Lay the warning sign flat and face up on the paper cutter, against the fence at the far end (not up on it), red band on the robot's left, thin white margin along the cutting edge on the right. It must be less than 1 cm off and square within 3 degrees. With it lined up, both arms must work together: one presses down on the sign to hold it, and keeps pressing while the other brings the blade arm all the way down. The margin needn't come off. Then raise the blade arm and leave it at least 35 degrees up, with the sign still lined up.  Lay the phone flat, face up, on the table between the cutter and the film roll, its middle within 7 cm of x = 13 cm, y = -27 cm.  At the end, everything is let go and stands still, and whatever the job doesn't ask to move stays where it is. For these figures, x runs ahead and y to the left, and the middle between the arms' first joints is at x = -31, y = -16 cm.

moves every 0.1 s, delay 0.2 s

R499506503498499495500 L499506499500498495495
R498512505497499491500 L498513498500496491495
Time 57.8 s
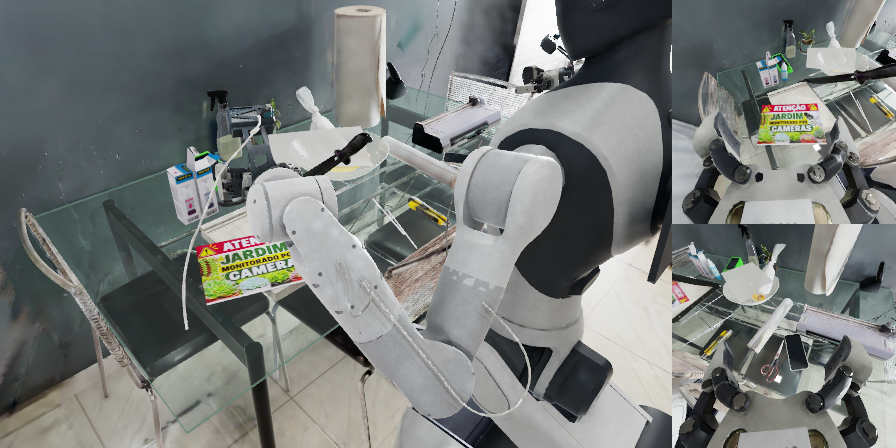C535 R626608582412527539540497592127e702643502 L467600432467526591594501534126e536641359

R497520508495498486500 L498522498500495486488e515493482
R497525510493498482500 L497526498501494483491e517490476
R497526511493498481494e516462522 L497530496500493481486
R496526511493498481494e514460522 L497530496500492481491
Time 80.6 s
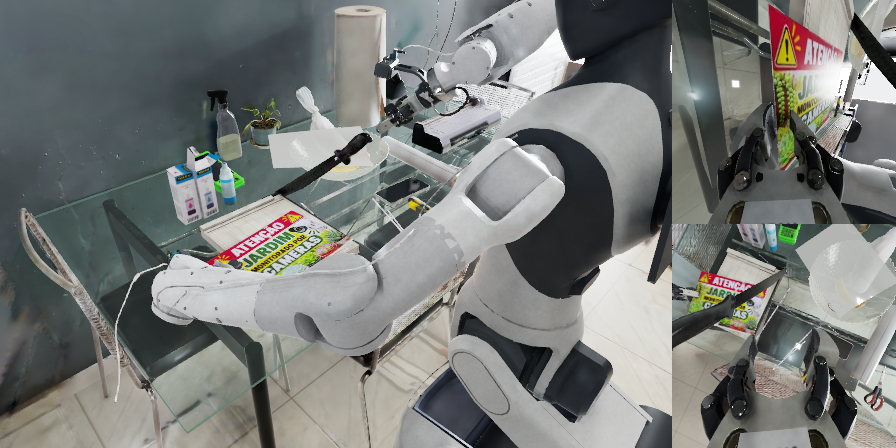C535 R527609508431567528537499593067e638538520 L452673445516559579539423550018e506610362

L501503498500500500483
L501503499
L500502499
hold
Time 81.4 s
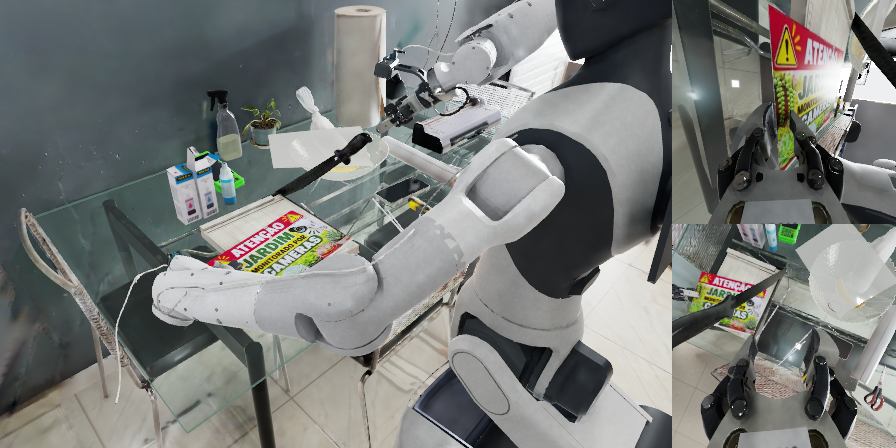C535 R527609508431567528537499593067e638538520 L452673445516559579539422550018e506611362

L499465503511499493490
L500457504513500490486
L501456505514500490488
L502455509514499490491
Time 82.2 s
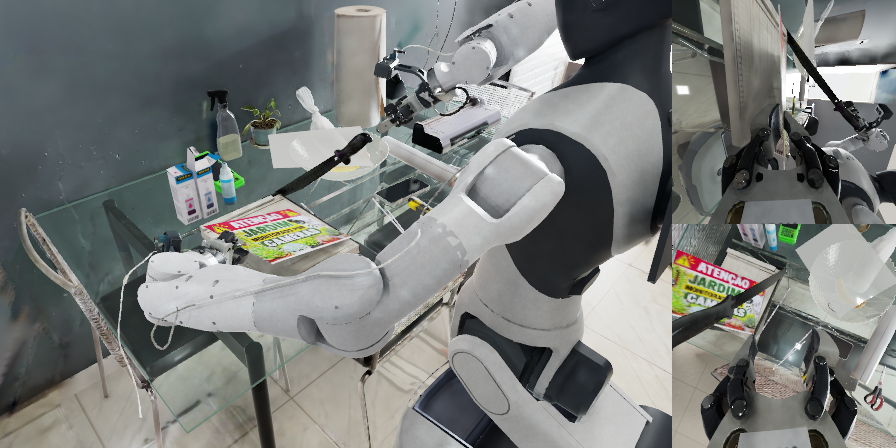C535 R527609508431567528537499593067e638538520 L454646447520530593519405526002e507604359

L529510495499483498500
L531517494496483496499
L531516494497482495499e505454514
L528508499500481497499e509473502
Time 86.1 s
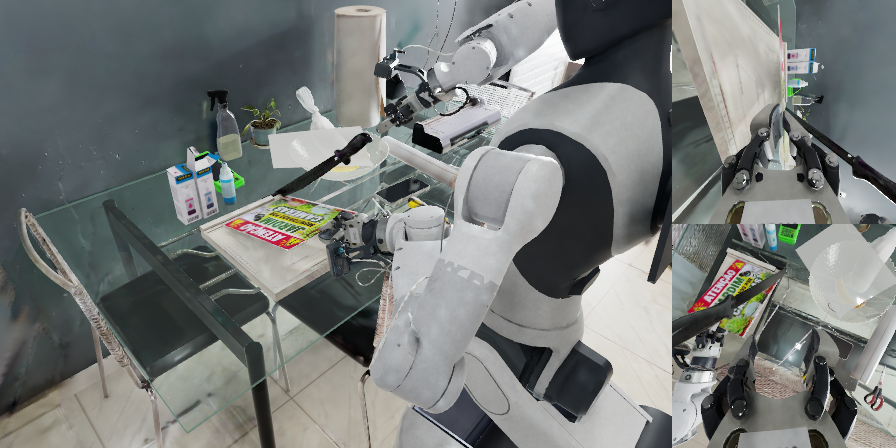C535 R527609508431567528537499593067e638538520 L489651466412524541482403518002e532639359

L502518496492500493499
L502521497490500491514e517510504
L503522497490500490507e522514506
L502517497493499491500
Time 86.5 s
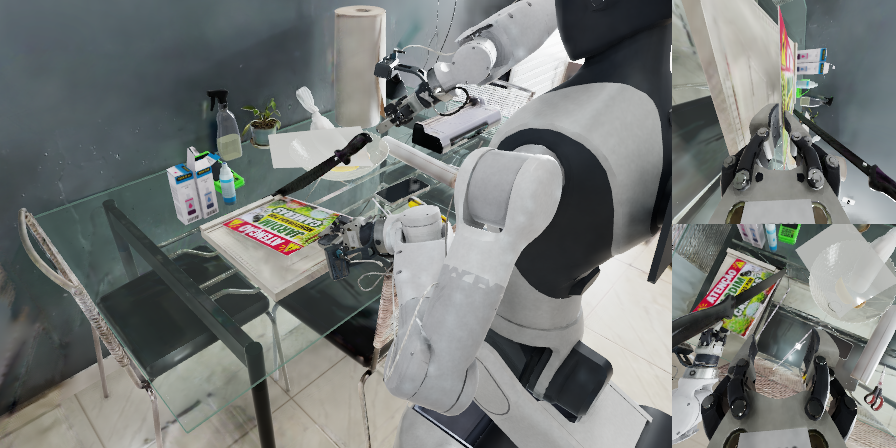C535 R527609508431567528537499593067e638538520 L489657466413533538476406526005e537642359

L499512499494499493508
L498511501494500494508
L497509501494500495506e514511511
L497507501495499497500e515511511
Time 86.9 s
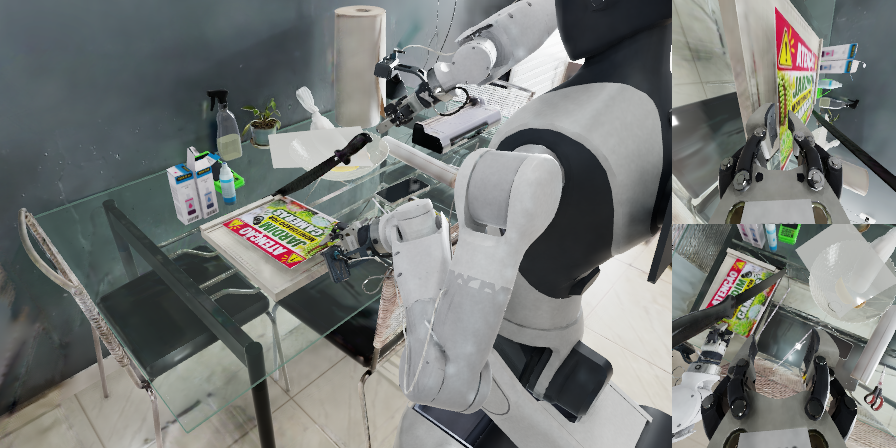C535 R527609508431567528537499593067e638538520 L490665465419548533464414536016e543646362

L499505500498499498500
L498501501
L497499503
L496500504
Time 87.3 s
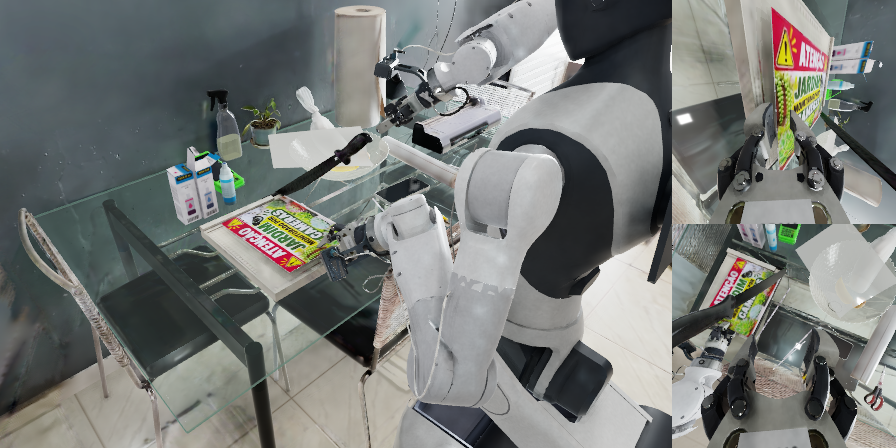C535 R527609508431567528537499593067e638538520 L489668466420552530461417540019e546649365

L496500504
L496500504e503504506
L498500503e504503505
hold
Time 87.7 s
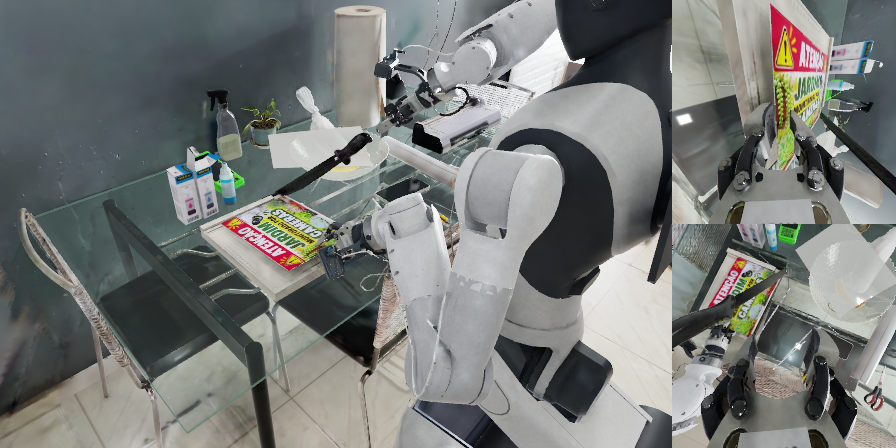C535 R527609508431567528537499593067e638538520 L488668467420552530461417541019e546649367

hold
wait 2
R498499498496502499500 L505500495
R497499496492504498500 L510500490
R495497493487505497500e497495492 L513500487
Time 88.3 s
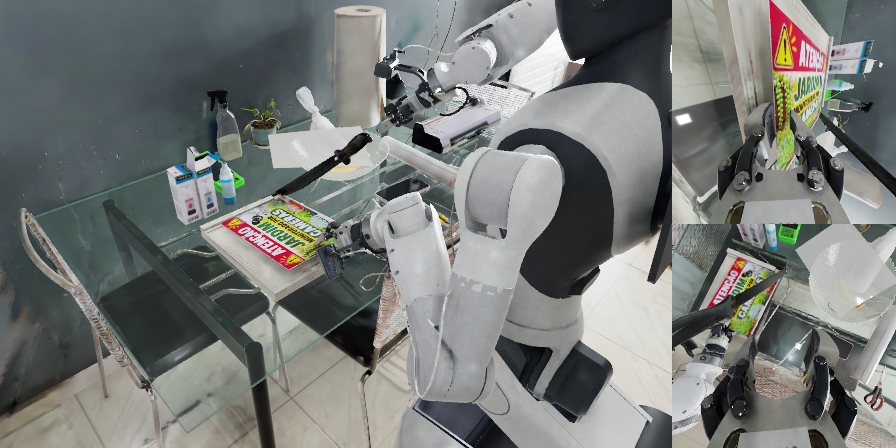C535 R527609508431567528538500593067e638538520 L488668467420552530461417540019e547650367

R495497491484506495500e496494489 L514500487
R494493495485507496500 L507495495498506494500
R493494494484508496500 L499489504496512489500e490496498
R493496492483507495500 L482486511497513490500
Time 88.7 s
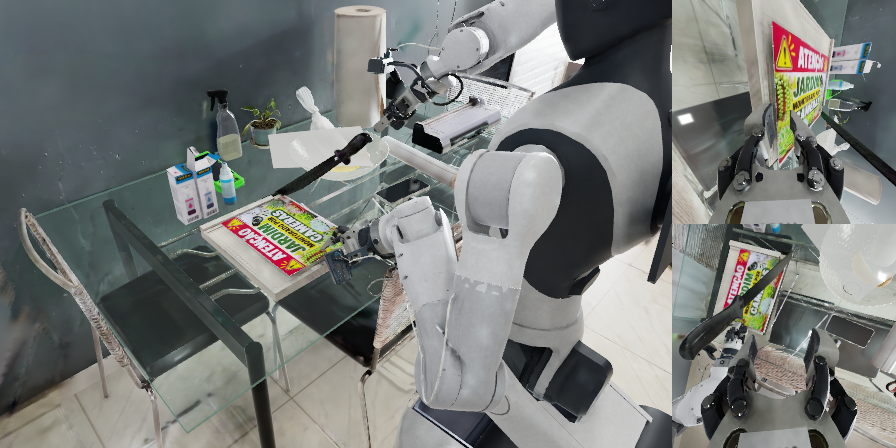C535 R526609505437576519545515588067e636537518 L492668463422555531460419542019e548648363

R493495491483507496500e492498494 L473490517497512491500
R493495492483507496500e493497492 L469495518496512491491
R494495495484507495500 L468495519496513491491e429460503
R493495495483507495500 L466496518495512492491e432451504
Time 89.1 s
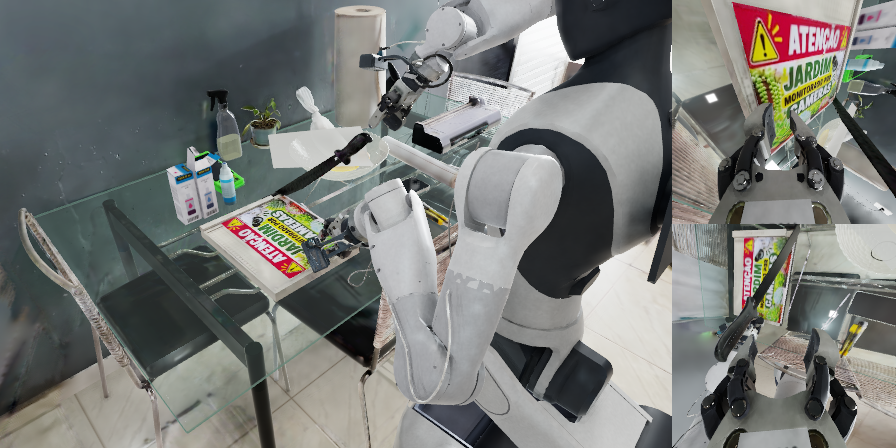C535 R525608501444583505555532577067e633538518 L489667469442570542455429555018e538644364

R493497493483507495500 L466497519495512491495
R493497492483507496500e491500495 L471501518495512492491
R494497491483507496500e492498492 L473504516495510493495e462455514
R495497496485508495500 L480510512496507494500e474468514
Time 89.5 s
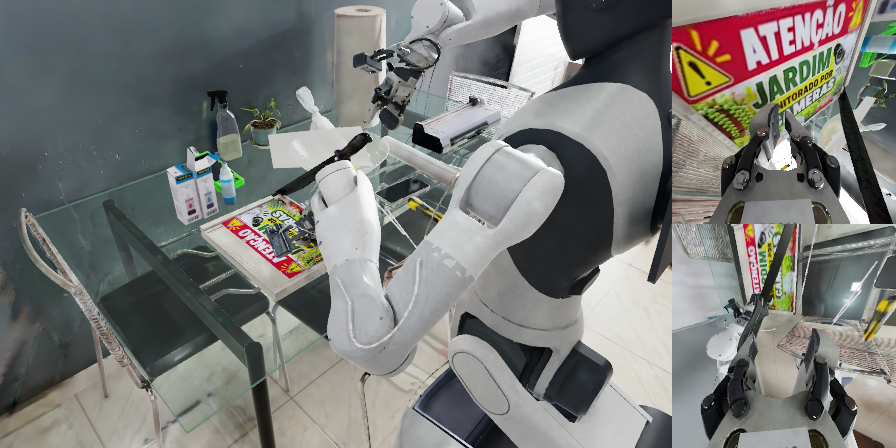C535 R523606498450586489565545561067e630540519 L479667477462580547457440567003e514628367

R494496496484508495500 L482513510497505497500
R494497493483507495500 L491511506498503498500
R494498493483507495500e490502497 L497507502
R494498493483507495500e490501494 L500504500e494486499
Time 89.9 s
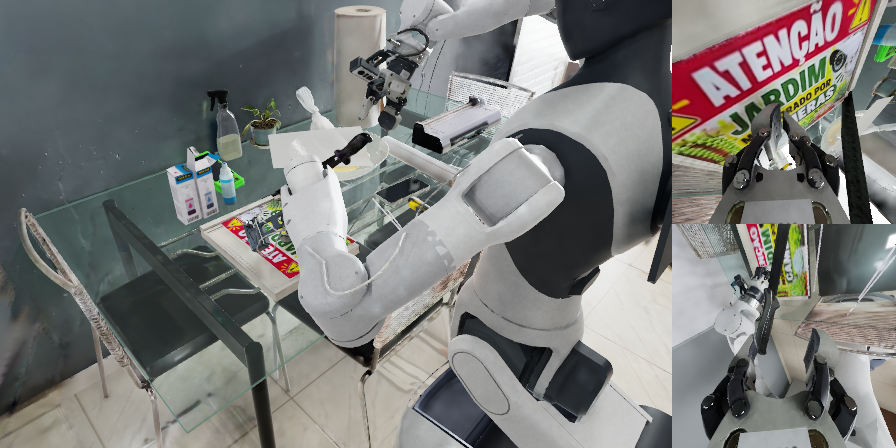C535 R521605494454585474574553541067e627541518 L472671482473584547460446574000e504617372

R494499496485507495500 L501504500e493483499
R494500495484507495500 L499504498
R495502493483507495500 L500504499
R491508489487505496500e487503494 L499504499
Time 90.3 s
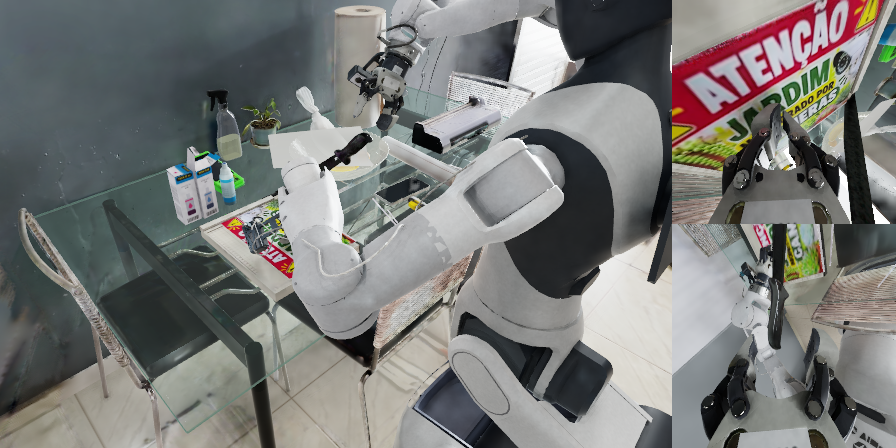C535 R519604490457579457581555520067e623542518 L472672483474584547460446574000e502614372

R487512485491504497500e483501488 L499505499e495488500
R491511490497502498500 L500505499e494485500
R493511494 L501505497
R492513492 L501505497
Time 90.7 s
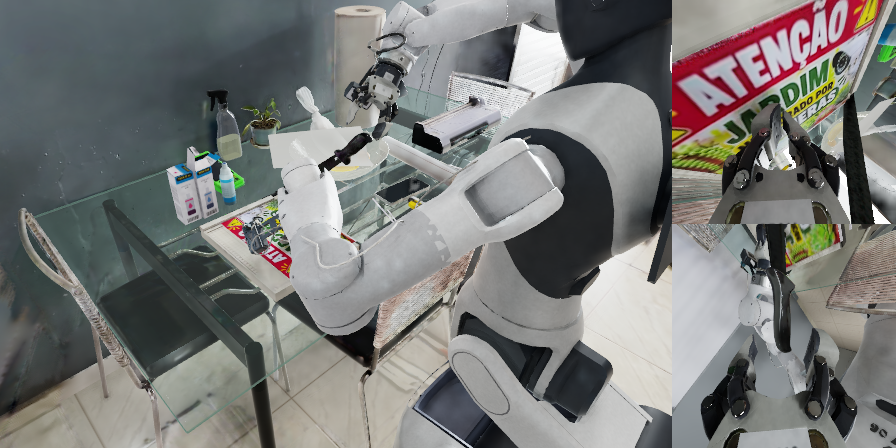C535 R515606484457573447585553505067e619544517 L472672484474584548460445574000e502612373

R493515489e488501489 L501505497
R494512492e490500489 L501505497e497490500
R496510495 L501505497e496488500
R497505497 L501505496
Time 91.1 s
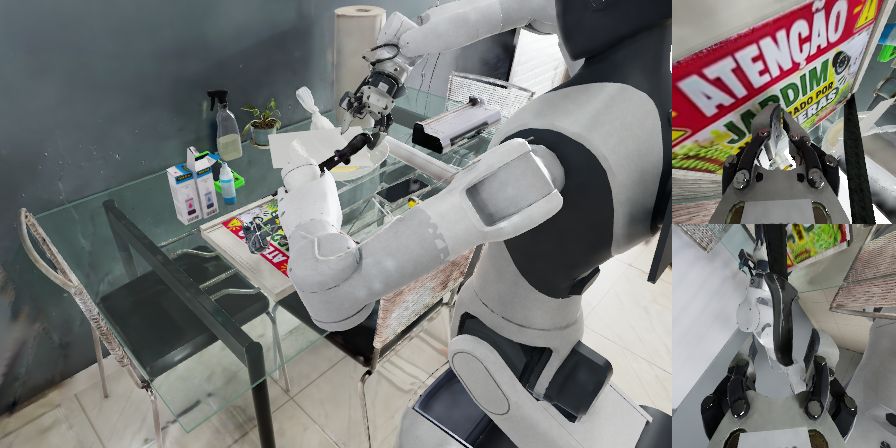C535 R512611481457573447585553505067e615545514 L472672484473584548460445574000e501610373

R498505497 L501505496
R498505497 L501505496
R497506497 L501505496
R497505497e495500493 L501505496e498492500
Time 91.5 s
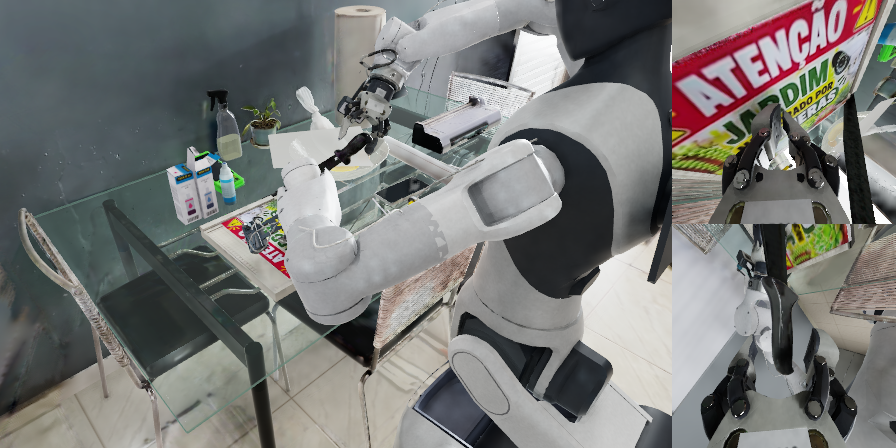C535 R511613480457573447585553505067e613545513 L472672484473584548461445574000e500607373

R497505497e495499493 L501505496e497490500
R498504498 L501505496
R498502498 L501505496
R499502499500500500465 L501505496
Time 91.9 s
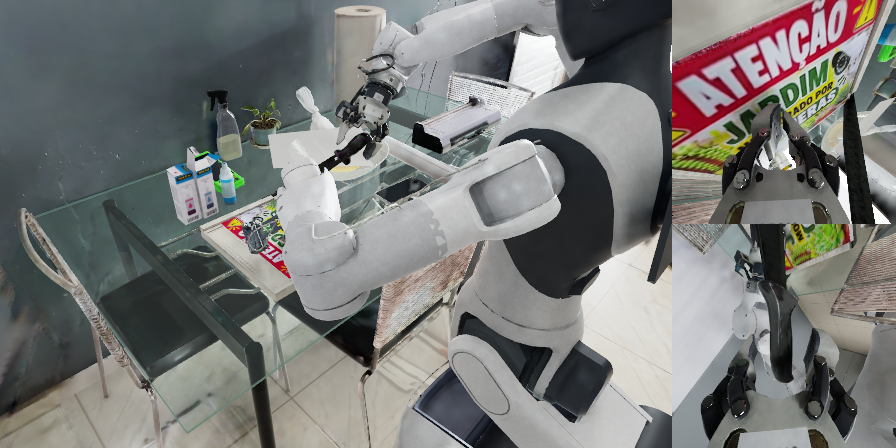C535 R510615479457573447585553505067e612545511 L472672484473584548461445574000e499605373

R499501500500500500465 L501505496
R500501500500500500477 L501505496
R499500500500500500494 L501505496
R498499500 L501505496
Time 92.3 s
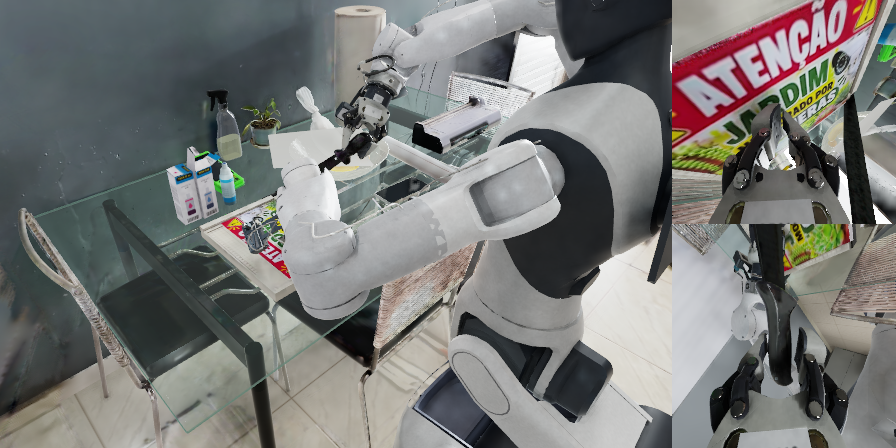C535 R510616478458574447585552505036e612545511 L472672484473584548461445574000e499604373

R498499500 L501505496
R498499500 L501505496
R498499500 L501505496
R498499500 L501505496
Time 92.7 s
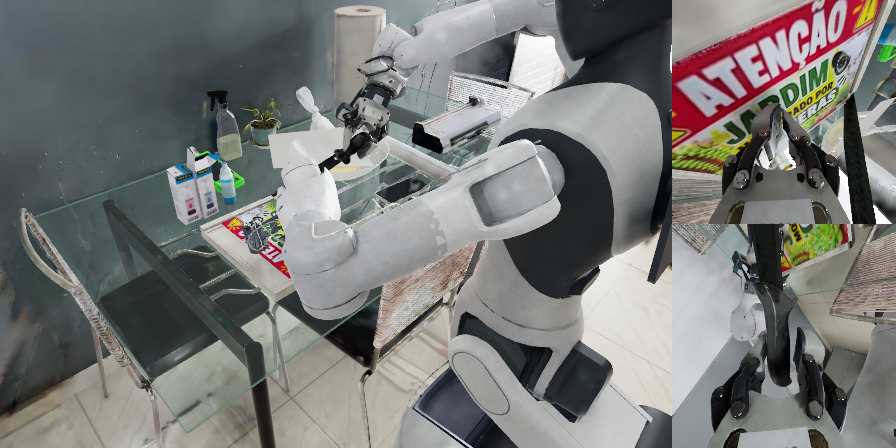C535 R510616478458574447585552505034e611545511 L472672484473584548461445574000e499604373

R498498500 L501505496
R498498500 L501505496
R498499500 L501505496
R498499500 L501505496
R498498500 L501505496
R498498500 L501505496
R498499500 L501505496
R498499500 L501505496
R498498500 L501505496
R498498500 L501506497
R498499500 L501506496
R498499500 L501507496
R498498500 L501508496
R498498500 L501508496e498494501
R498499500 L502508496e498494501
R498499500 L502508495
R498498500 L502508495
R498498500 L502508495
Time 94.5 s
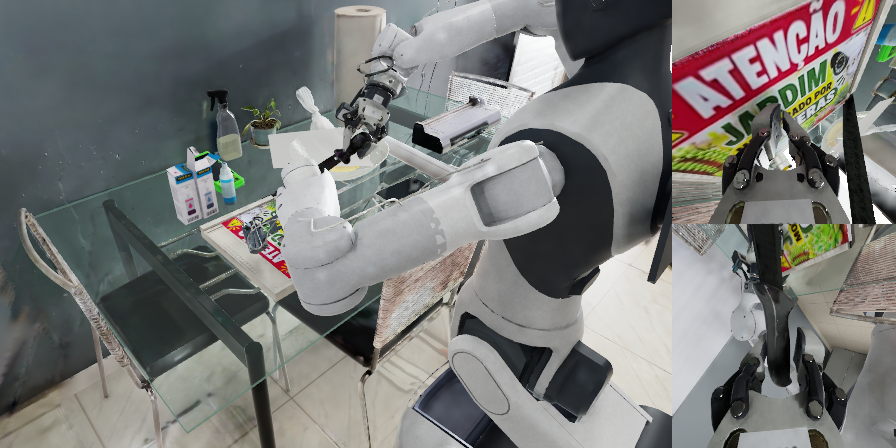C535 R510616478458574447585552505034e612545511 L471672484473583548461445574000e498603373

R498499500 L502508495
R498499500 L502508495
R498499500 L502508495
R498498500 L502508495
R503508495502500503500 L502508495
R507517490505500505500 L502508495
R514526485506500506500 L502508495
R515530484507500506500 L502508495
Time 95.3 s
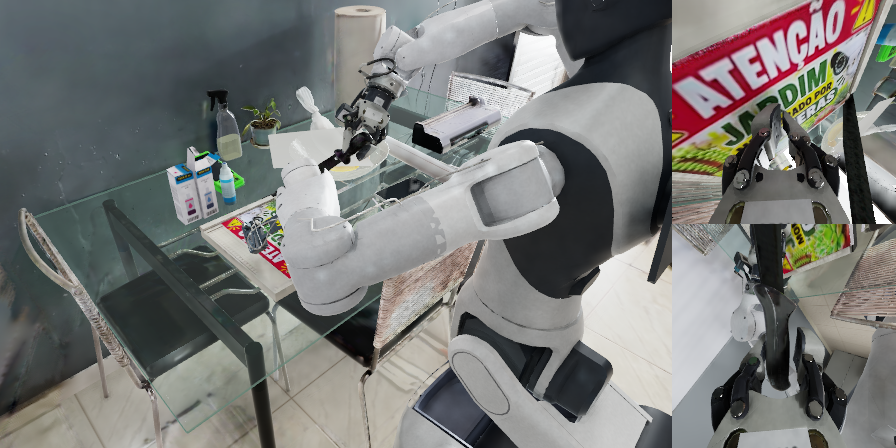C535 R510618478455574449583555506033e612544510 L471672484473583548461445574000e498603374

R514526486506499504500 L502508495
R513528487507499504500e502500503 L502508495
R513532486507499506500e500502504 L502508495
R513529487505500505500 L502508495
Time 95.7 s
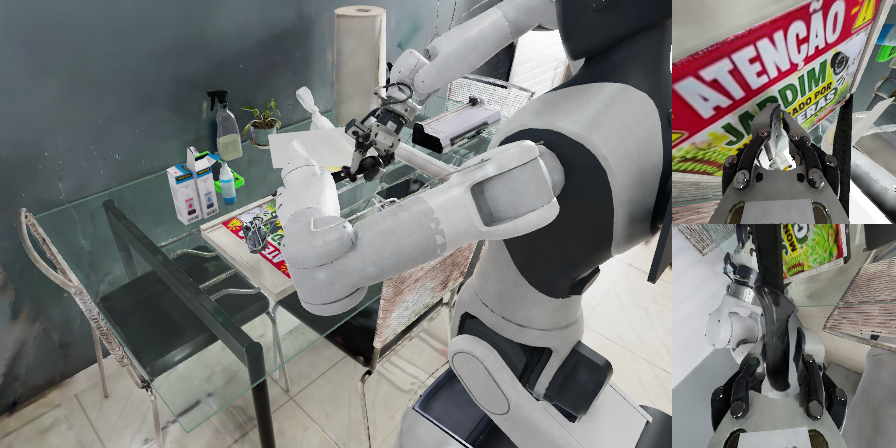C535 R515628473448574456578561511034e615542509 L471672484473583548461445574000e498603374

R512530488506500504500 L502508495
R512533488507499505500 L502508495
R511531489506499504500e490508501 L502508495
R510532491506499504500e488511504 L502508495
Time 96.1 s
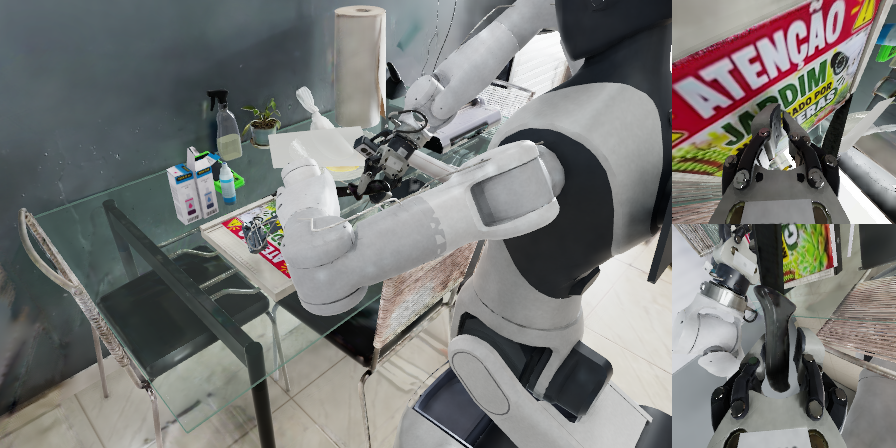C535 R518640469441572464572567517034e613543508 L471672484473583548461445574000e498603374

R510535491506500505500 L502508495
R509532492506500504500 L502508495
R508533493506500504500 L502508495
R507534494507499505500e480522504 L502508495
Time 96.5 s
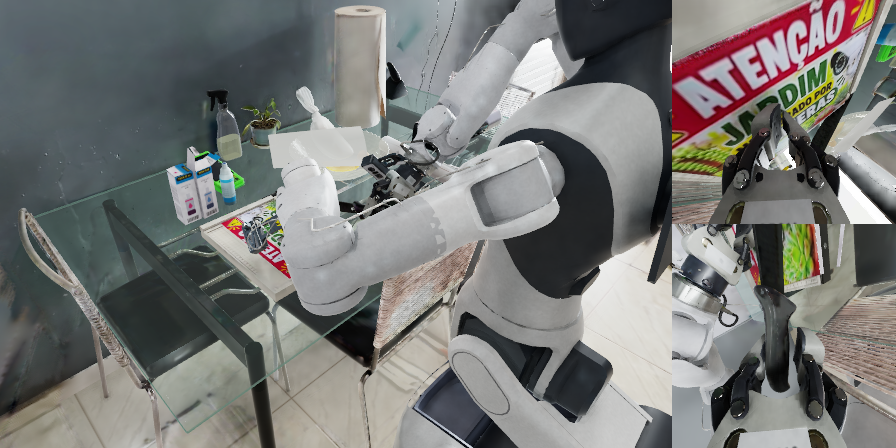C535 R520651466435570470566571523034e608547508 L471672484473583548461445574000e498603374

R507532494506499504500e482525510 L502508495
R505519496 L502508495
R505517497502500501500 L502508495
R504517498503500502500 L502508495
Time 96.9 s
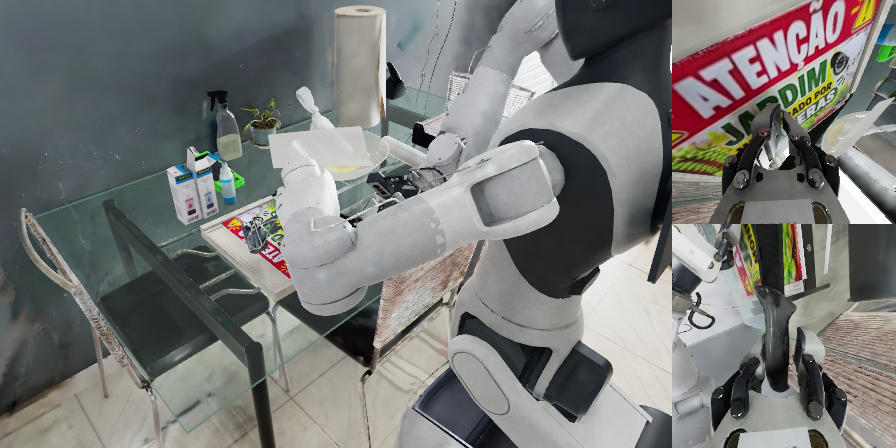C535 R521662465430567476561574529034e602553508 L471672484473583548461445574000e498603374

R504518498503500502500e492520512 L502508495
R503515498e495521518 L502508495
R503512498501500500500 L502508495
R503509498 L502508495
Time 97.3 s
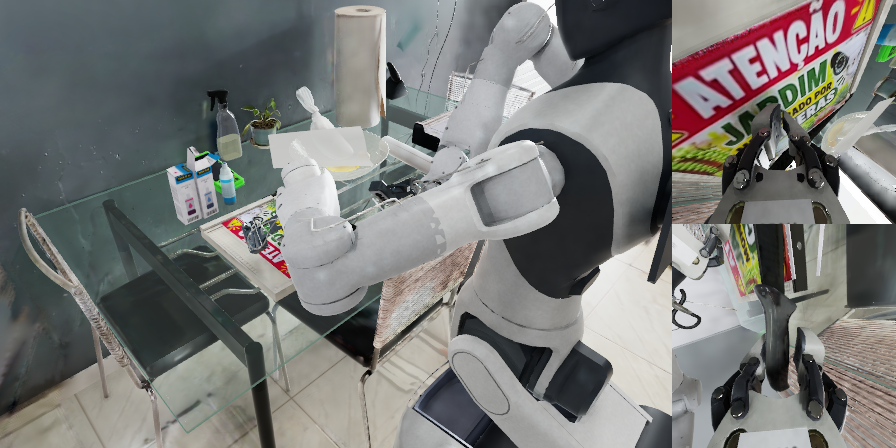C535 R522668464427565479558575532034e598559509 L471672484473583548461445574000e498603374

R503509499502500501500e498513510 L502508495
R503509499e499516514 L502508495
R503508498 L502508495
R502508498501500500500 L502508495
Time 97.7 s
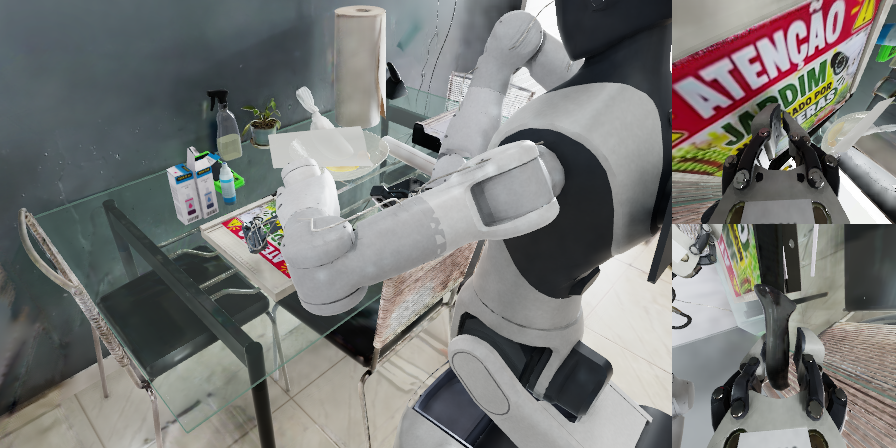C535 R522671464426564480556575534034e596563512 L471672484473583548461445574000e498603374

R502506499 L502508495
R502504499e501509509 L502508495
R502502499e502508510 L502508495
R502502499 L502508495
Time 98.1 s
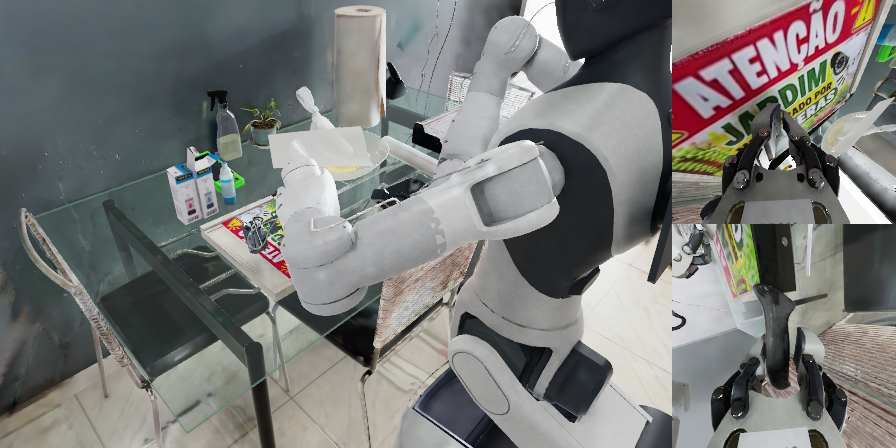C535 R522673464425564481556576534033e595566513 L471672484473583548461445574000e498603374

R502502499 L502508495
R502501499 L502508495
R502501499 L502508495
R502501499 L502508495
R502501499 L502508495
R502503499 L502508495
R501504499 L502508495
R501505499501499500500 L502508495
R501505500 L502508495
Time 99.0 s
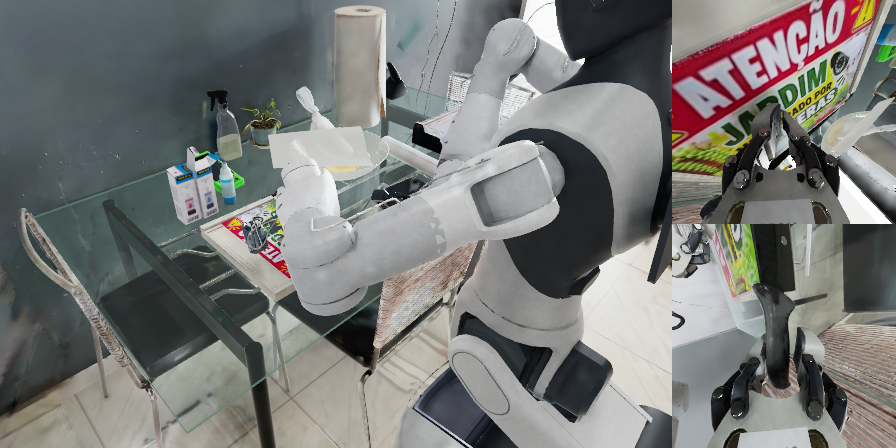C535 R522673463425564481556575534033e596568515 L471672484473583548461445574000e498603374

R501505500501500501500e499509506 L502508495
R501505500e499511507 L502508495
R501505500 L502508495
R500504500501500501500 L502508495
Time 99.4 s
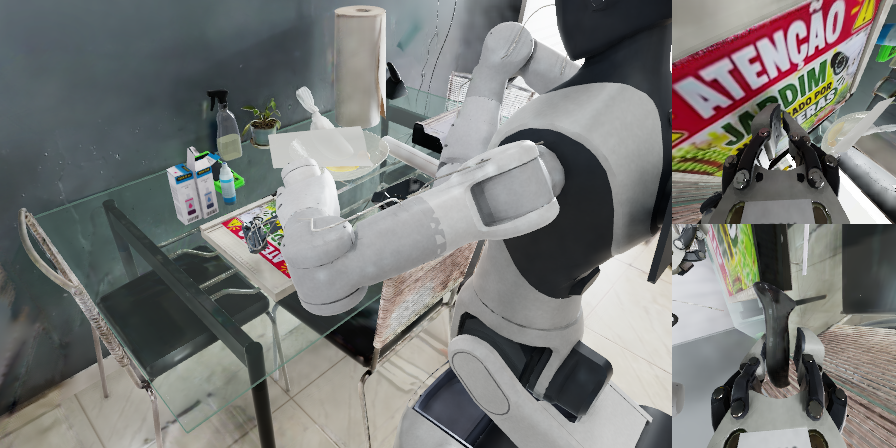C535 R523675463425563482555575536033e595570516 L471672484473583548461445574000e498603374

R500504501 L502508495
R500504501 L502508495
R500505501 L502508495
R500506501501500501500 L502508495
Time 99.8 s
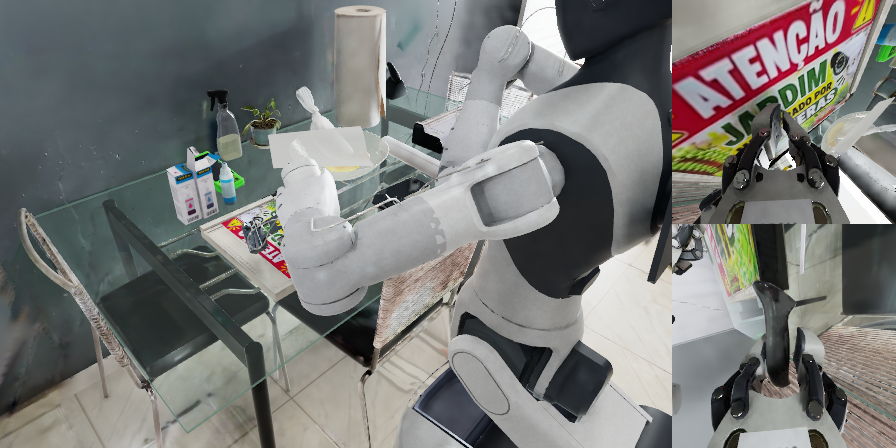C535 R523676463424563482554576536033e594572516 L471672484473583548461445574000e498603374

R501507502 L502508495
R501507502502500500500 L502508495
R500500500500500500500 L502508495
R500500500 L502508495
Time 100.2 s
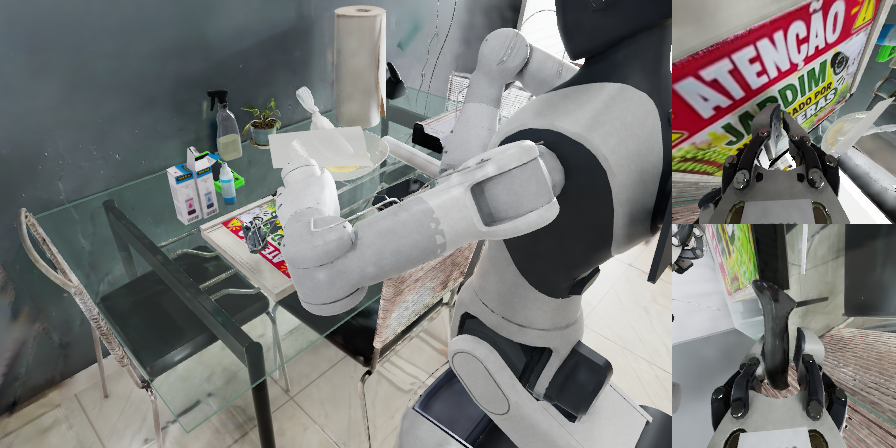C535 R522677463423561482553577536033e594573516 L471672484473583548461445574000e498603374

L502508495
L502508495
L502508495
R500489501498500498500 L502508495
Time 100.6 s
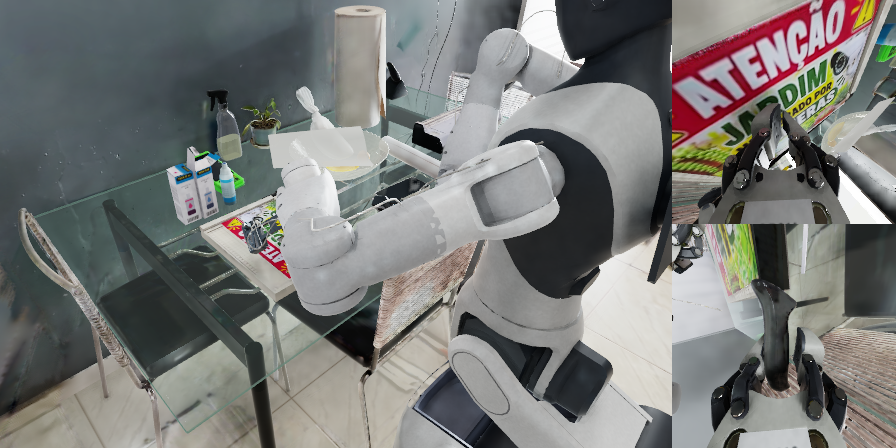C535 R522677463423561482552577536033e594572516 L471672484473583548461445574000e498603374

R500477501496500495500 L502508495
R496460503493500494500 L502508495
R493449504490500494500 L502508495
R490445507490500494500 L502508495
R488445509490501494500 L502508495
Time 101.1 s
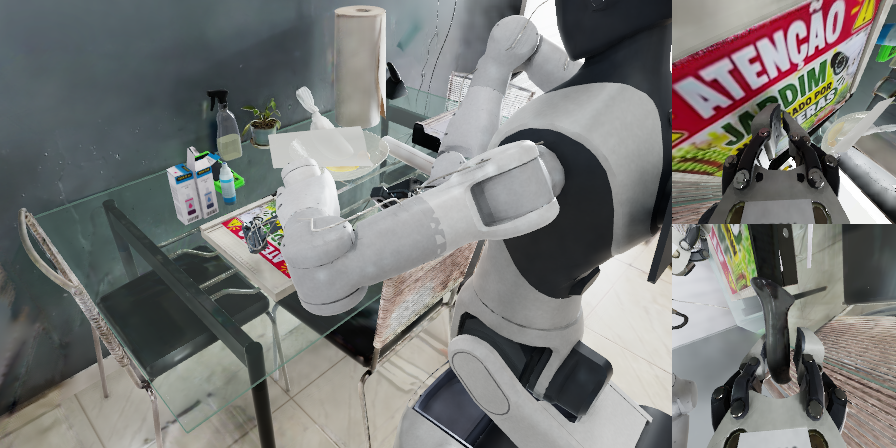C535 R524671463429567478559574532033e599568520 L471672484473583548461445574000e498603374

R486445511491501494500e528486515 L502508495
R484445513491501494500e524490513 L502508495
R482446515490501494500 L502508495
R480447517490501494500 L502508495
